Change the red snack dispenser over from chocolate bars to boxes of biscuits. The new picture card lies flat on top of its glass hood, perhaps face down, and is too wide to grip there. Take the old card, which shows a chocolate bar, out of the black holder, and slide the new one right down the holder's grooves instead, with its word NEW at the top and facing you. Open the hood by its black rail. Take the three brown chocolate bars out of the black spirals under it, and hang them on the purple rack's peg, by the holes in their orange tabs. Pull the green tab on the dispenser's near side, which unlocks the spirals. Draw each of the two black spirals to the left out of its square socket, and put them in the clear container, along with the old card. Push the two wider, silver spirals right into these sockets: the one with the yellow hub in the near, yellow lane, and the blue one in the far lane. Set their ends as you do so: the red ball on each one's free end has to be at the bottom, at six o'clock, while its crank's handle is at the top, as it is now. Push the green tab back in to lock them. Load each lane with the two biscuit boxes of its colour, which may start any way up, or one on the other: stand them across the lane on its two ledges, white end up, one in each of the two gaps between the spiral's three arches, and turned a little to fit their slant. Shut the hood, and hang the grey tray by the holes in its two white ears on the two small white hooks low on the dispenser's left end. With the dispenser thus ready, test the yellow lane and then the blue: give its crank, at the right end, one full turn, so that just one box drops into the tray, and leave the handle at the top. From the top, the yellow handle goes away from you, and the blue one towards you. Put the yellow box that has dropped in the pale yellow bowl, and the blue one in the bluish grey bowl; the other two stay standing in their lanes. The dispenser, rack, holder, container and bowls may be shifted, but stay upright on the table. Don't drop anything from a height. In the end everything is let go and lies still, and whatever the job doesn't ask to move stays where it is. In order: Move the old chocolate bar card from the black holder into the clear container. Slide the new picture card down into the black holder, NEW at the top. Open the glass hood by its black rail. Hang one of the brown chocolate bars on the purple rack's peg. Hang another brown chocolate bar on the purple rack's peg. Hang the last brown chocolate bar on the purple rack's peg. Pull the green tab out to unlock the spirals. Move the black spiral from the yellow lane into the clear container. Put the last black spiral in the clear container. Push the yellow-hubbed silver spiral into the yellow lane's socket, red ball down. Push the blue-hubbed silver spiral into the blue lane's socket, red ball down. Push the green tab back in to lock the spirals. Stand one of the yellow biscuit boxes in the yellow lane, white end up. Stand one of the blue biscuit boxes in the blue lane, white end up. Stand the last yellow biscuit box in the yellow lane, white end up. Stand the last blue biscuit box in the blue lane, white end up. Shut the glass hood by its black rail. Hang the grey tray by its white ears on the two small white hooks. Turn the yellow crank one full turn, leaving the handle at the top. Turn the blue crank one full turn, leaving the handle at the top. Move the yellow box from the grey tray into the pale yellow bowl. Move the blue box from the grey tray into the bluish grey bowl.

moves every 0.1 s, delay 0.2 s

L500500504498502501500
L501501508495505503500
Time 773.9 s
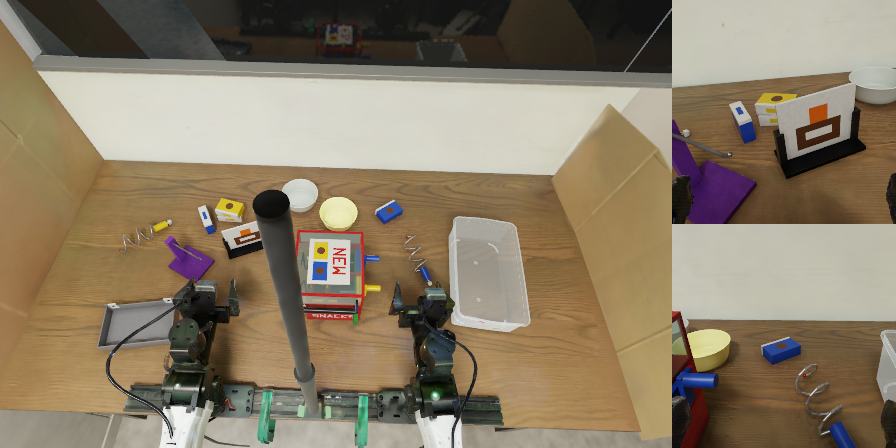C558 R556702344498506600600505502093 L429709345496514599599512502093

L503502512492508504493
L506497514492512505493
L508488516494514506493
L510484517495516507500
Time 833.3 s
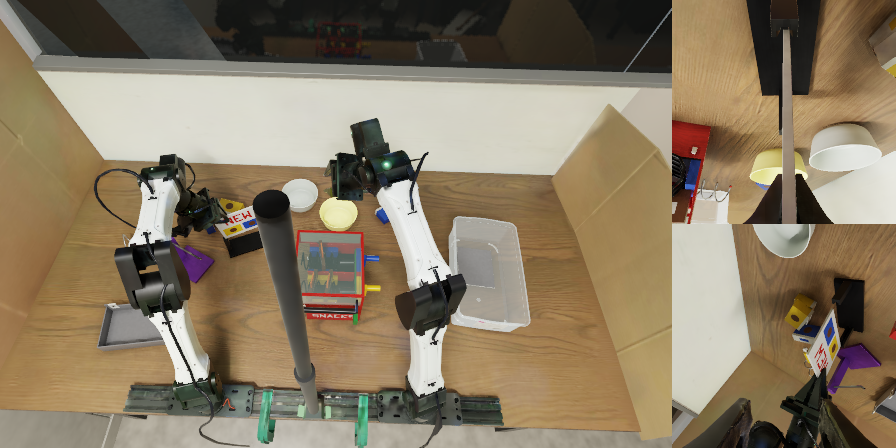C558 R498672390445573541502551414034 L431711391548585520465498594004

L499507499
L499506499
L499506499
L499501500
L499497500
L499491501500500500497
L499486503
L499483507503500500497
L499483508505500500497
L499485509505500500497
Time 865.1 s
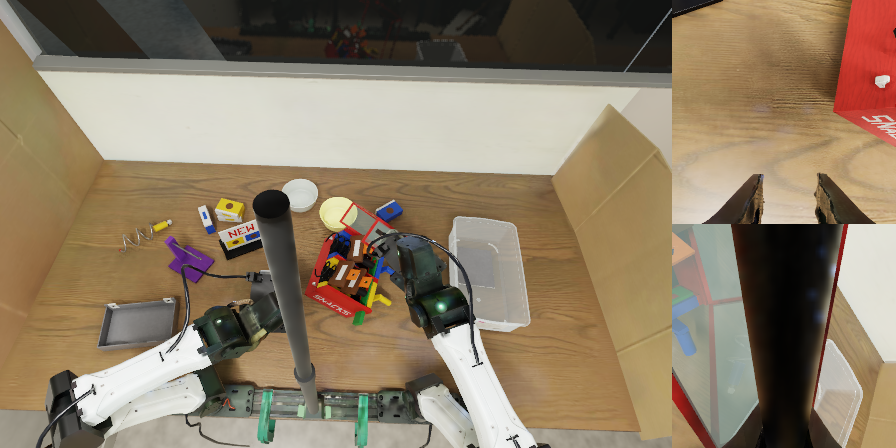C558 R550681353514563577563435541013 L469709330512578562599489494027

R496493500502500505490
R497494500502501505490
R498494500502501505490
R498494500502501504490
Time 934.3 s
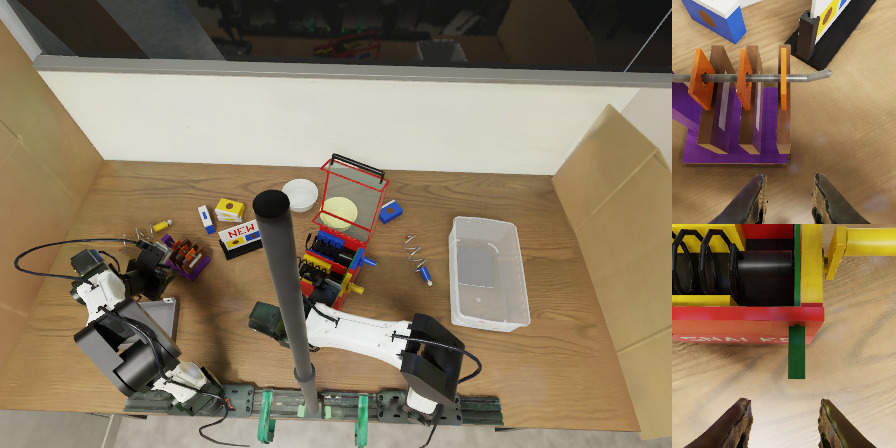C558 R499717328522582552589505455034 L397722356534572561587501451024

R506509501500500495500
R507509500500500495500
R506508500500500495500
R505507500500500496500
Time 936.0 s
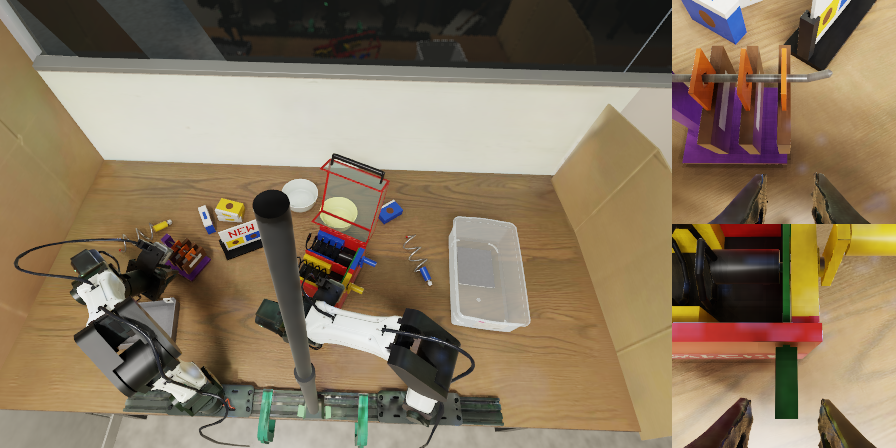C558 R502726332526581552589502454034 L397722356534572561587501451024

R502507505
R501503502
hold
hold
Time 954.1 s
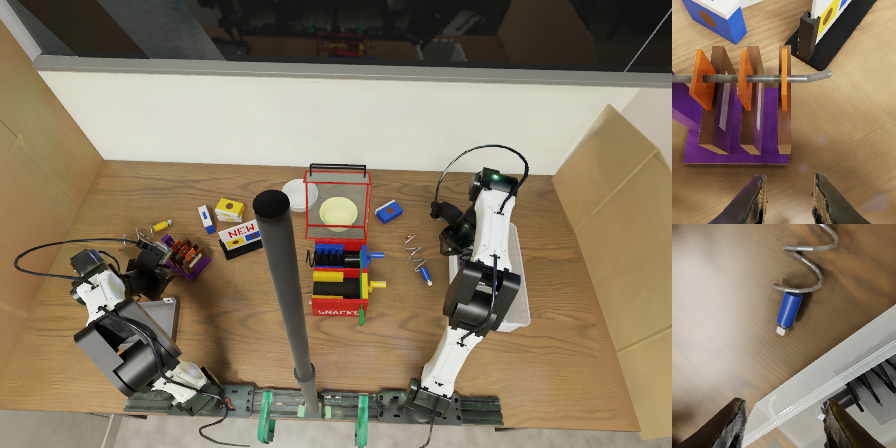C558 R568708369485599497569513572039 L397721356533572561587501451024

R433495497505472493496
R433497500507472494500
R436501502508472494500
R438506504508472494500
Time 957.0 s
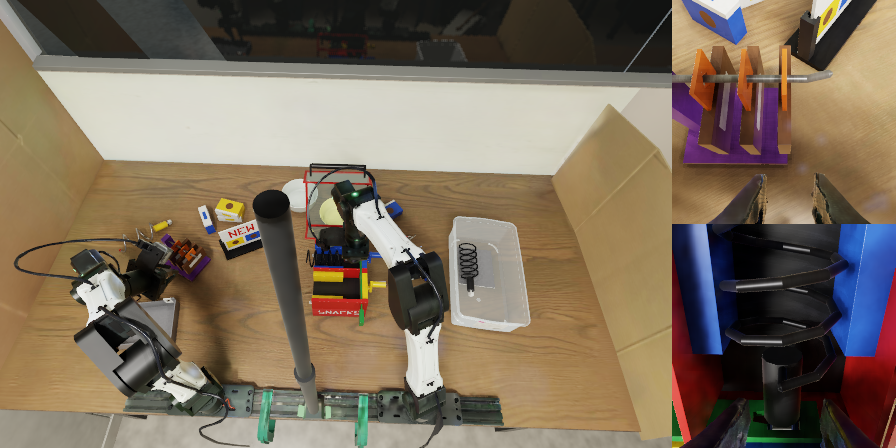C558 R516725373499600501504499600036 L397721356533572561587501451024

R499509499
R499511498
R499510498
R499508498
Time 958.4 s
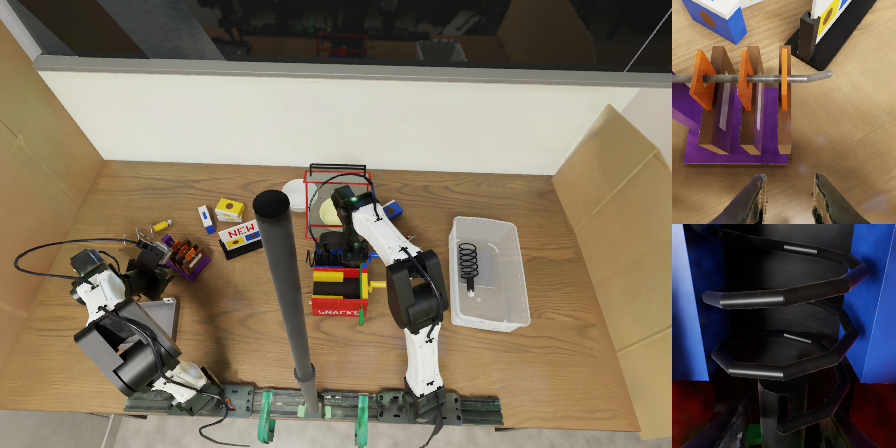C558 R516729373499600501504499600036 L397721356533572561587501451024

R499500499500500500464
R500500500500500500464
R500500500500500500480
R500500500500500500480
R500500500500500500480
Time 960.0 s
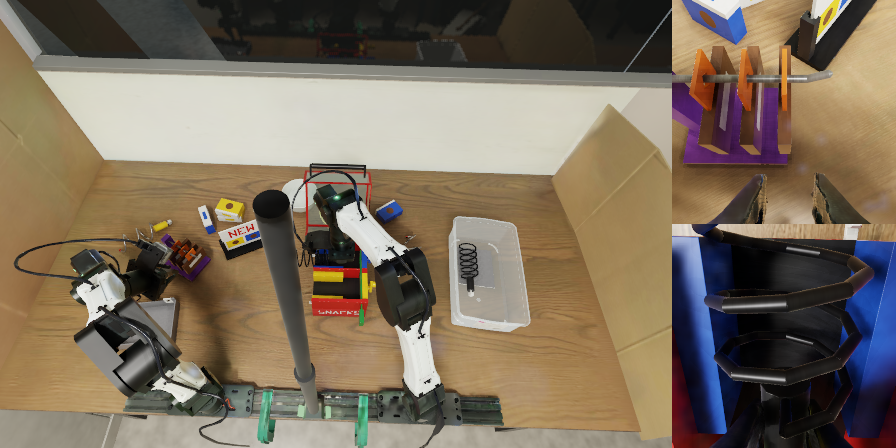C558 R508726373501600499503500600020 L397721356533572561587501451024

R496460505503501503490
R504469500503504503490
R510478496503507502490
R525479487503513502490
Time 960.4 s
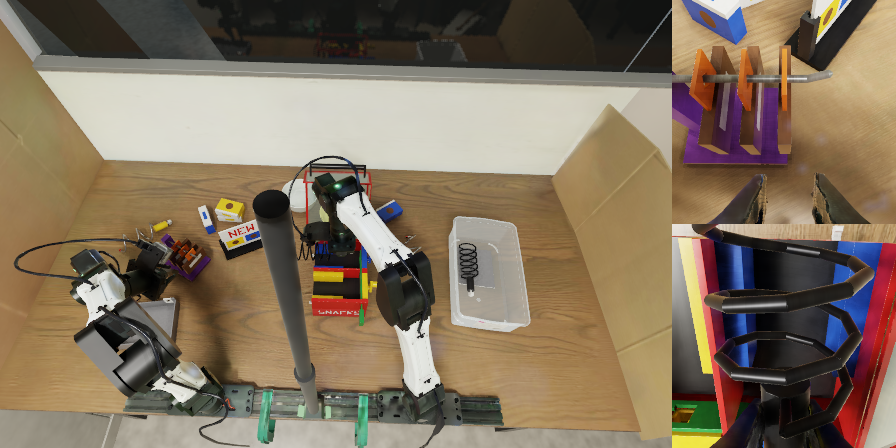C558 R507715372501600500503500600020 L397721356533572561587501451024

R537473479504518501490
R553465479507526502490
R562463480509531501490
R571468482508535500490
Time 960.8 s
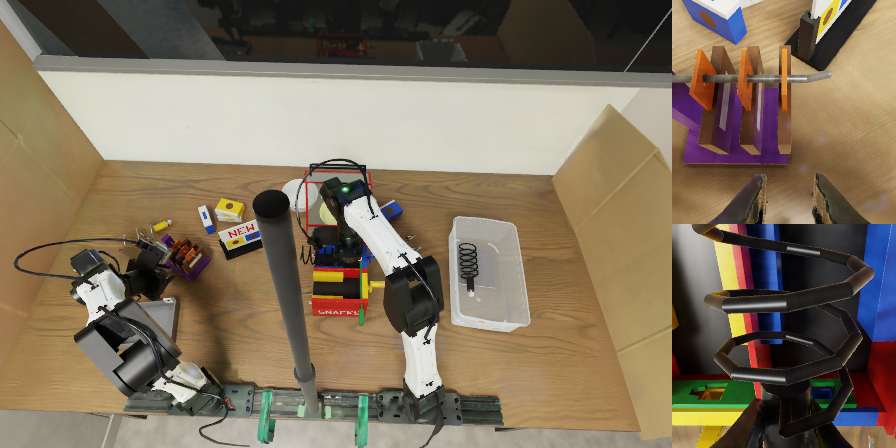C558 R517713365503600497517503598020 L397721356533572561587501451024

R576473485507537499490
R579479491507538498490
R581482494506539497490
R581487497506538497490
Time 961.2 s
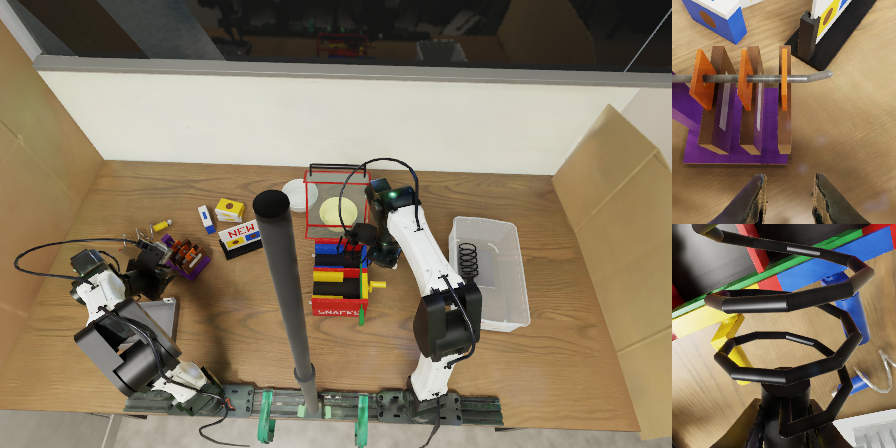C558 R543707359504600500553498585020 L397721356533572561587501451024

R581491499506537496490
R580497501505536496490
R579501504506536496490
R578509505505536496490
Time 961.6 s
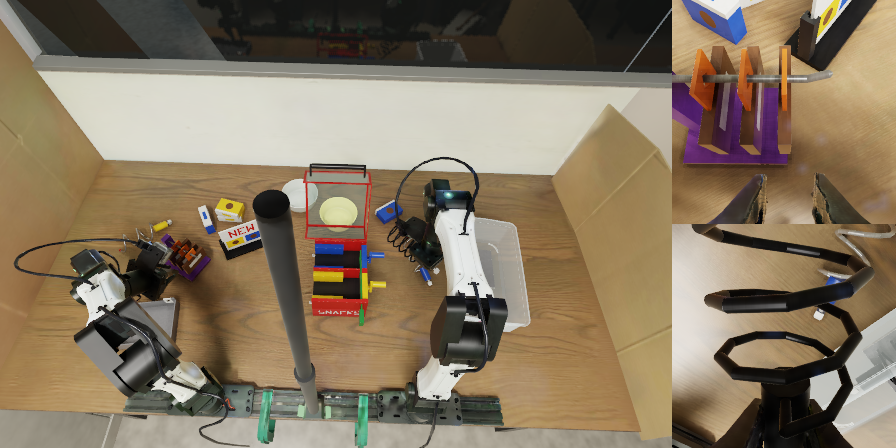C558 R571706358508600501583493556020 L397721356533572561587501451024

R577517505503535497490
R574521504503534497490
R571521504503533496490
R561517504504528496490
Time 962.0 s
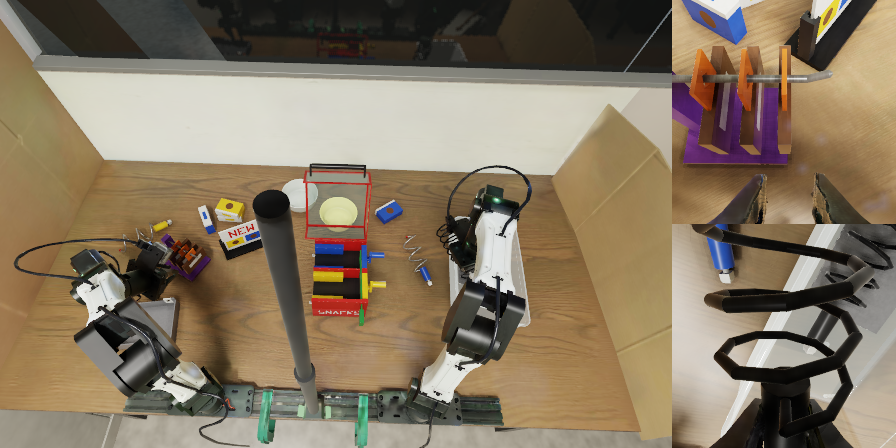C558 R597714357510599499597490521020 L397721356533572561587501451024

R553514503504525496490
R540514502504519496490
R533515503505514496490
R522523502503509497490
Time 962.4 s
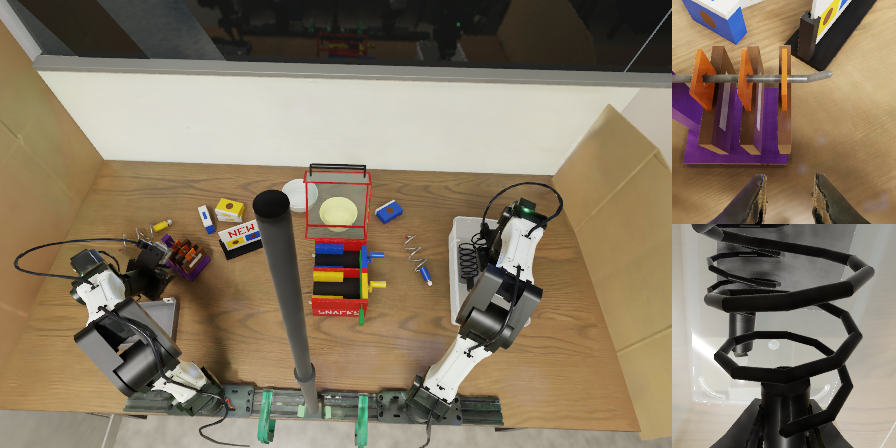C558 R614724356511599496599488494020 L397721356533572561587501451024

R514534496501506498490
R509538493499504500490
R507535492498504500490
R508525494499503500490
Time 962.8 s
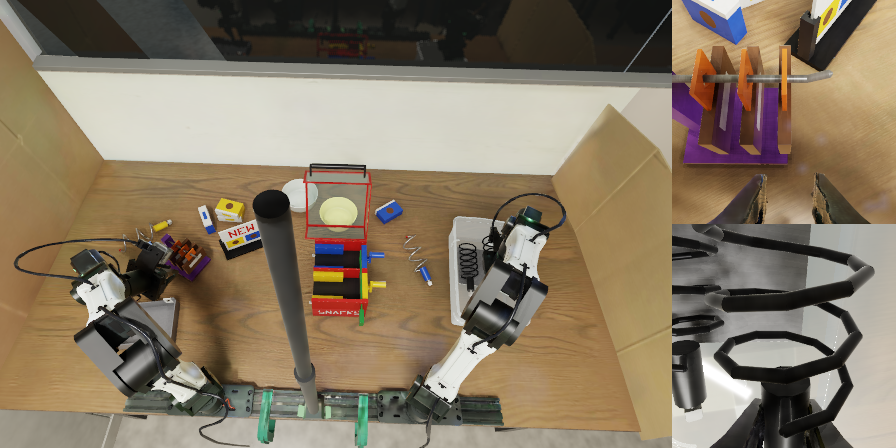C558 R618735358514599500598486488020 L397721356533572561587501451024

R508519496
R507509496
R506503496
R505500496
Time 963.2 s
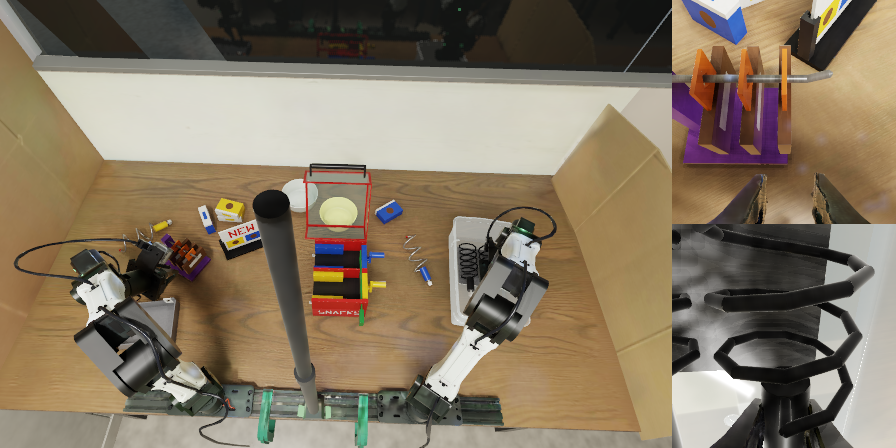C558 R619743357514599499598486487020 L397721356533572561587501451024

R505500496
R505500496
R505500496
R505500496
R504500497
R502500497
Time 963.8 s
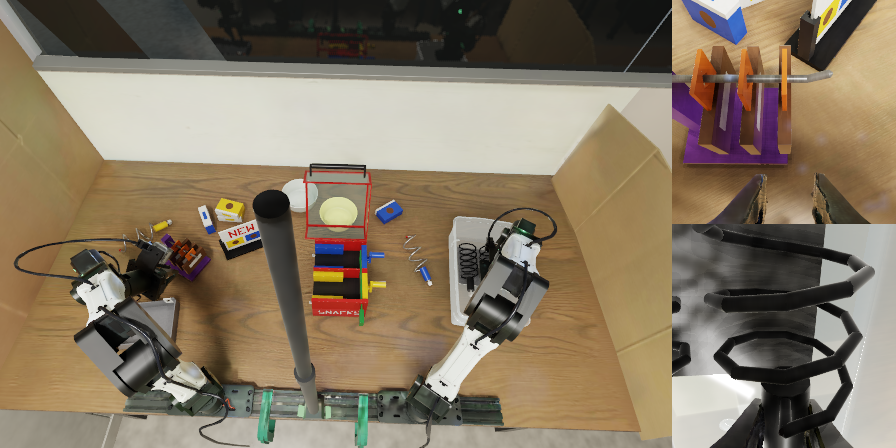C558 R620743357514599499598486486020 L397721356533572561587501451024

R501500498
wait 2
R500500499499500499520
R500500499500500499520
R501500499500500499516
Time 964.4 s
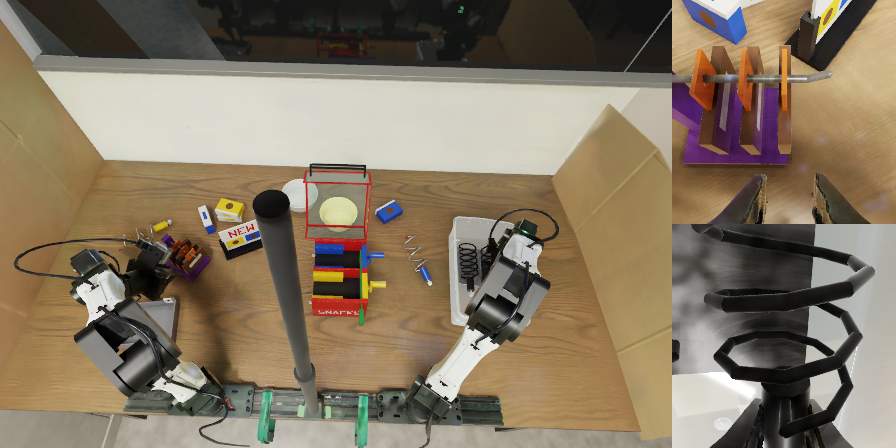C558 R620743356514599499598486486023 L397721356533572561587501451024

R501497503
R501496505
R500496505
R500497505 L493498503498501502500
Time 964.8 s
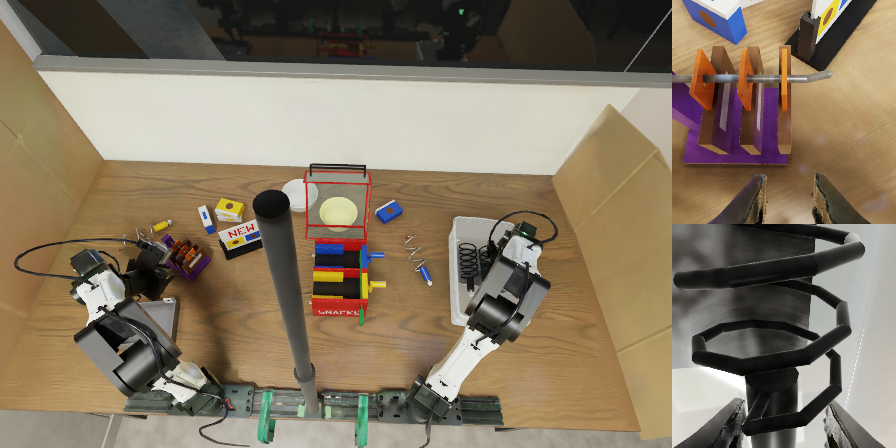C558 R620744355514599497598486486039 L397721356533572561587501451024

R500497505 L487496507496502505500
R499488504 L475494514494503510500
R498480503 L468495518492504513500
R499468505 L464499521490505515500
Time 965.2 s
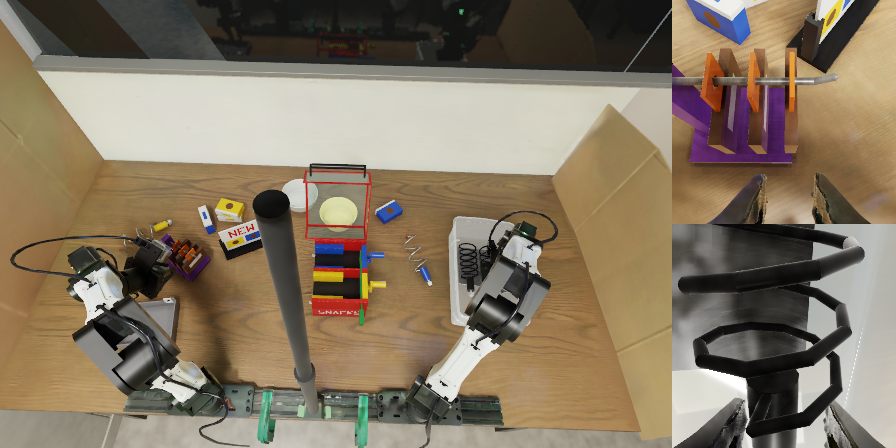C558 R621743355514599497598485486039 L393719357532574560587503451024

R500459506503500499500 L464502524489505516500
R500454508504500498500 L464505525489505516505
R500454509505500497500 L465507526489505516505
R500466509505500497500 L466509527489505515500
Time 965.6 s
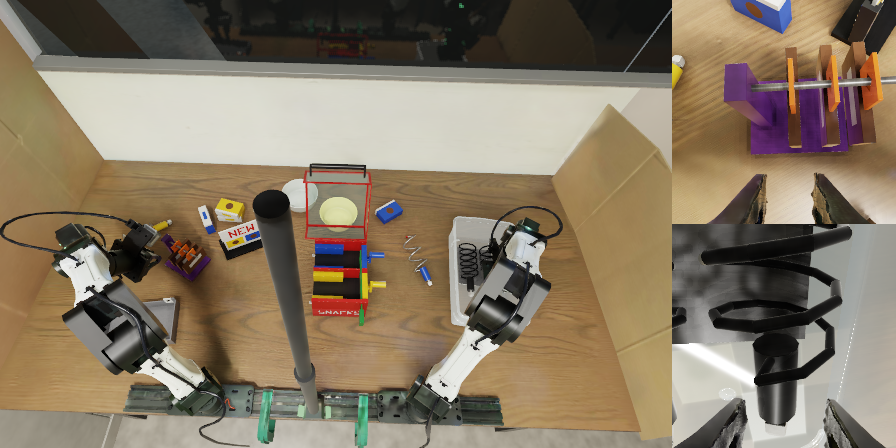C558 R620736354512599494598487486039 L382717366523582552584511446026

R499478507504500498500 L467511528488505515500
R498486505503499499500 L470514529488504515500
R498488504503499499500 L472515530488504516500
R498488505503499499500 L475517531488504516505
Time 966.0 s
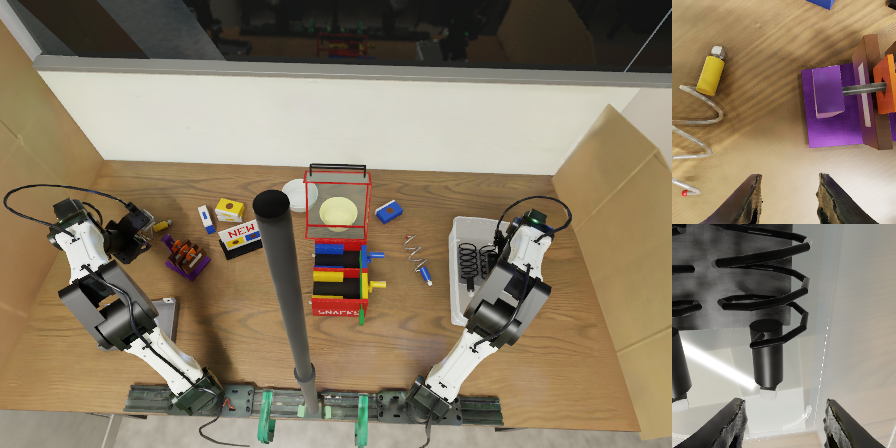C558 R620731355513599496598486485039 L372718376513589544579517441028

R498488504503499499500 L477519532488504516505
R498488505503499499500 L482523533488504516500
R499491504 L485526534487504516500
R499495502 L493529534486504517500
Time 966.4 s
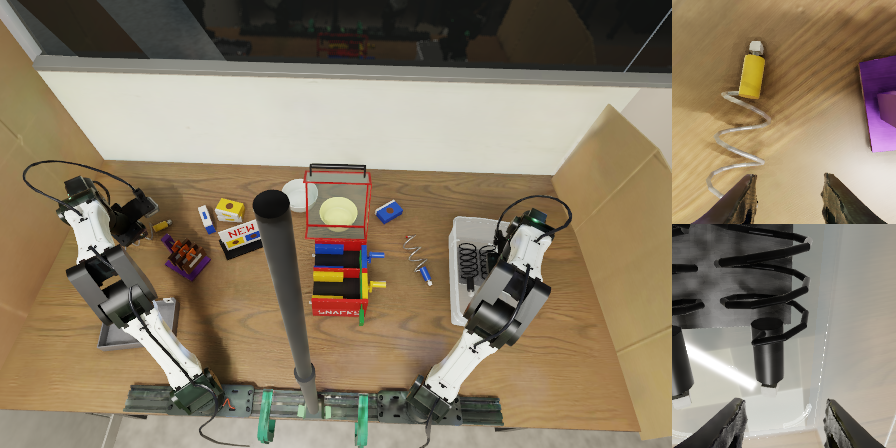C558 R620729355514599497598485485039 L366722388501593536573524436033

L498532535486504518500
L501531527488503516500
L500530520490502513500
L495527510493500509500
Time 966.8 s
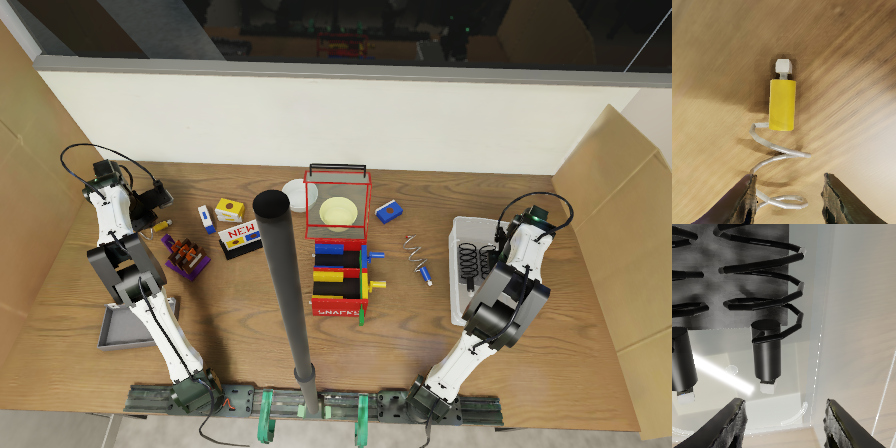C558 R620728356515599498598485485039 L367729400489596526564527428033

L491525507495498507500
L492519503497498505500
L494514502497498503500
L496511500497498502500
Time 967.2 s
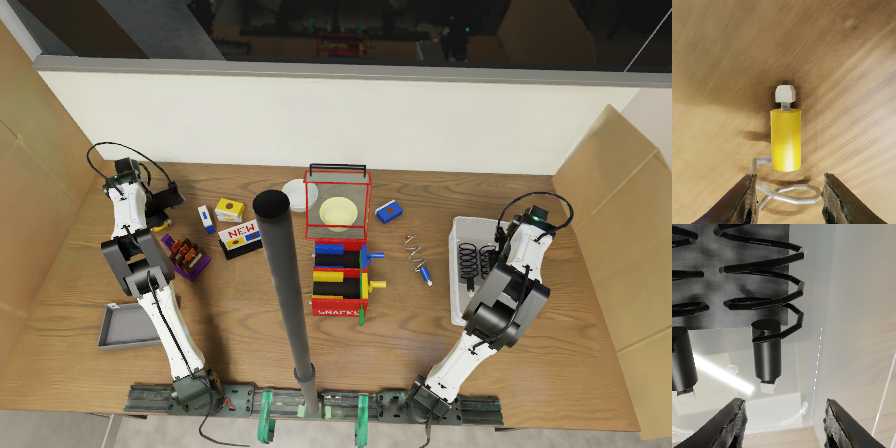C558 R620728356515599499598485485039 L367735403483596523561528426033

L497511499497499502500
L497511499497499502500
L498511499497499501500
L498510499
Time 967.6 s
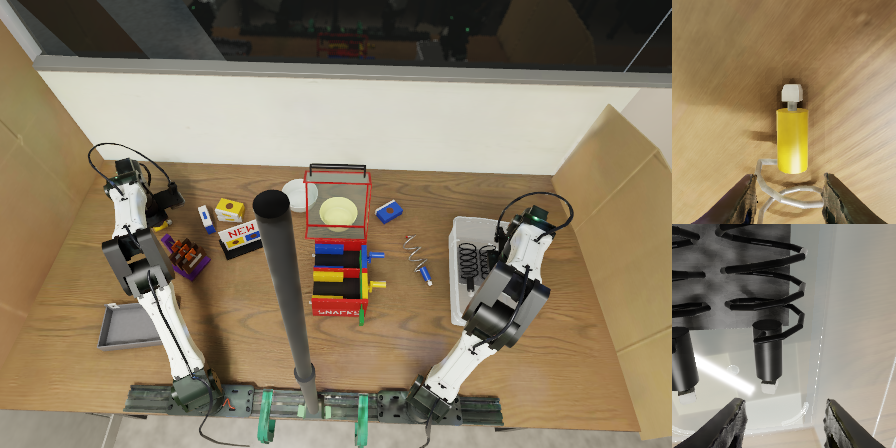C558 R620728356515599499598485485039 L366735403482596522561529426033

L498506500
hold
L499497501
L500498500
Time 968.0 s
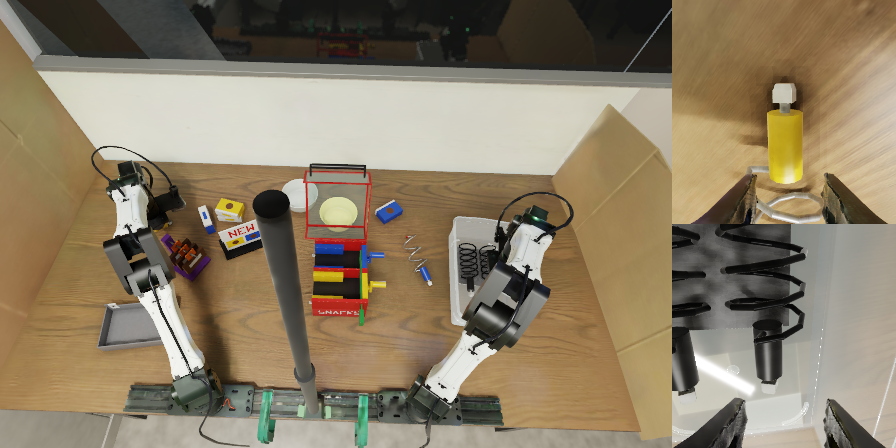C558 R620728356515599499598485485039 L365738403481596520561528426033

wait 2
L500505501
L499511503
L499516504
L499520504
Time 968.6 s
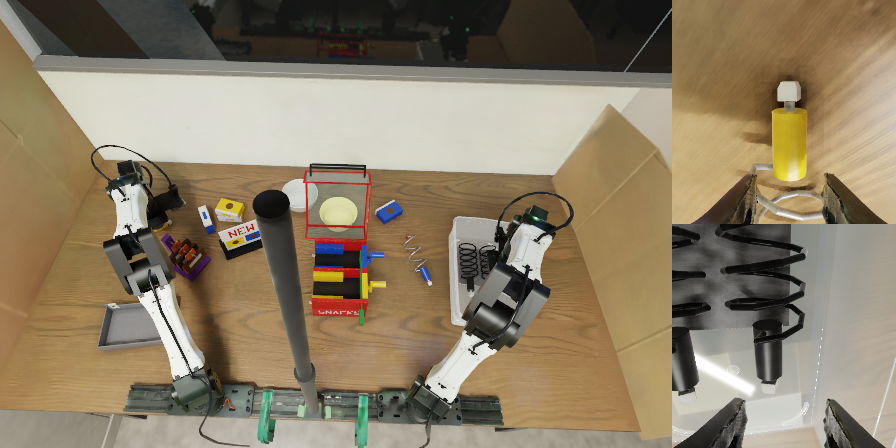C558 R620728356515599499598485485039 L365738403480596521562528427033

L499520502
L500515501
L500513501
L500513502
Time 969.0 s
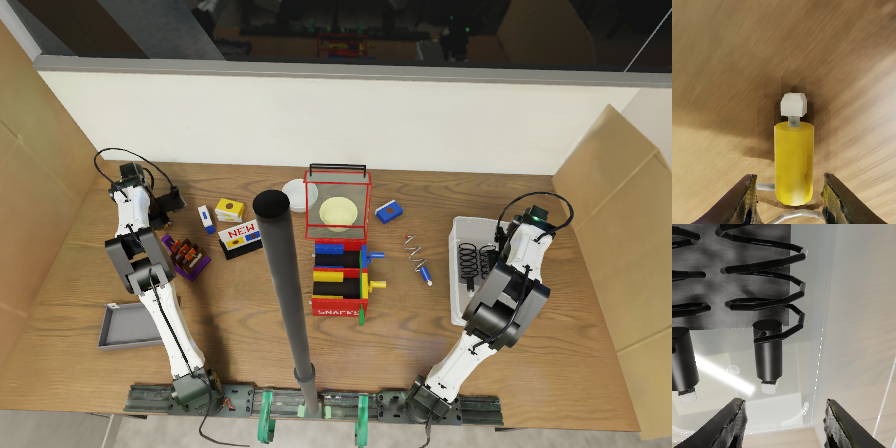C558 R620728356515599499598485485039 L365742404481596520562528427033

L500515501
L500517501
L501515500
L501512499
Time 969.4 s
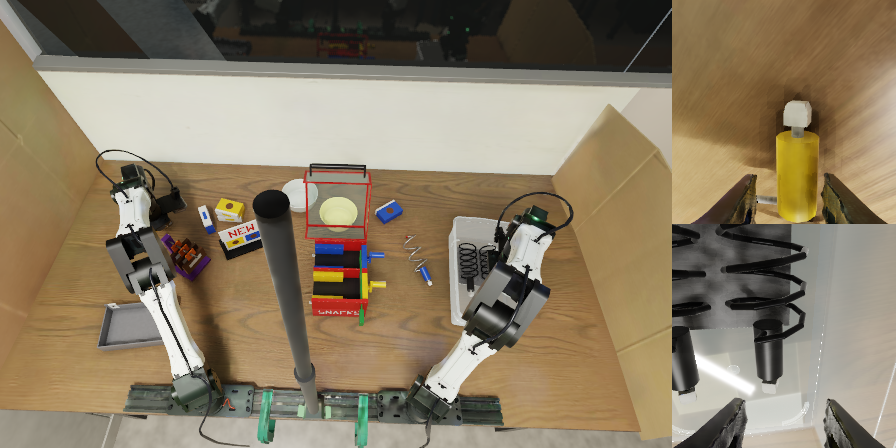C558 R620728356515599498598485485039 L364745405480596521562529427033

L501508499
L501507499
L501507499
L501507499
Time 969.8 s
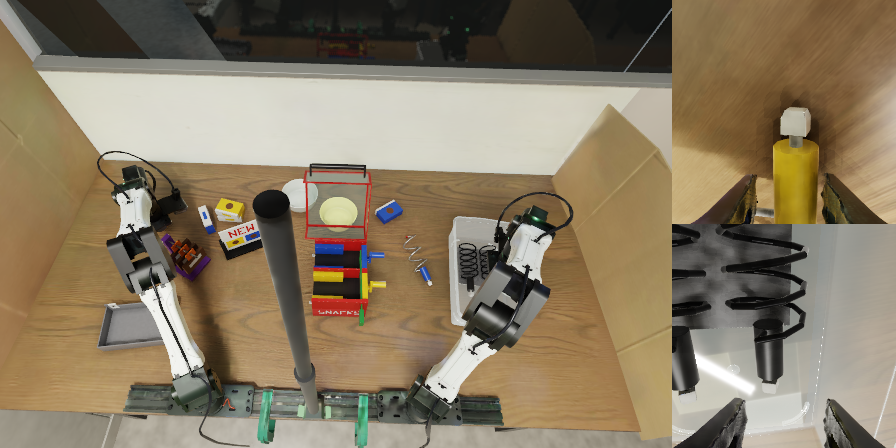C558 R620728356515599498598485485039 L364745406480596521562529427033

L502507498
L502507498
L502506497
L502505498
L502504498
